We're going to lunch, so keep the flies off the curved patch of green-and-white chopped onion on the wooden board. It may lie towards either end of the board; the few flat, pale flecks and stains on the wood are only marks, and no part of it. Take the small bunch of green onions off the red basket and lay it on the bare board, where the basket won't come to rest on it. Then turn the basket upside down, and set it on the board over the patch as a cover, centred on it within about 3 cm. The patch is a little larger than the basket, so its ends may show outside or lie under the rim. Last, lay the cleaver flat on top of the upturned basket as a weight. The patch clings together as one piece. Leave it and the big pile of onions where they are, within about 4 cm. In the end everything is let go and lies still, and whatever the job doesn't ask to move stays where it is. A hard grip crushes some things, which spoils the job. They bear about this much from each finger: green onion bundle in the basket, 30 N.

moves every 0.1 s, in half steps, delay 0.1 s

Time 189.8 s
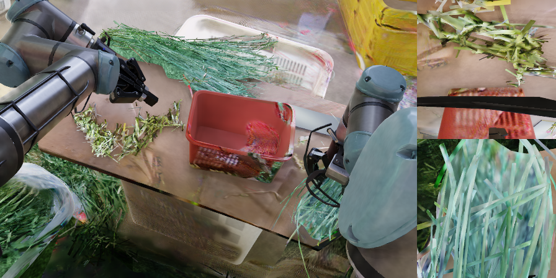C548 R582707398500600500414500552044 L488685438581557487517500599000

R502524500500502500522
R502512500500502500522
R502506500500500500522
R502502500500500500509
hold
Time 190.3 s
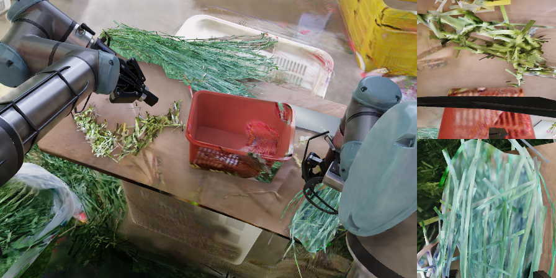C548 R583711397500600500415500552066 L488685438581557487517500599000

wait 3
R500488500
R500476500
R498442500
R500410502
R498380512494514511500
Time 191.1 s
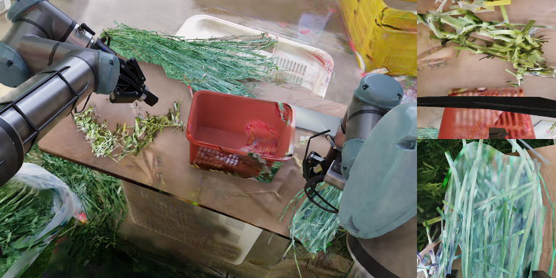C548 R583708397500600500415500552066 L488685438581557487517500599000

R495360521490528525500
R492384541479556547460
R488414557470578566460
R486444571464596580460
R484468581459606589490
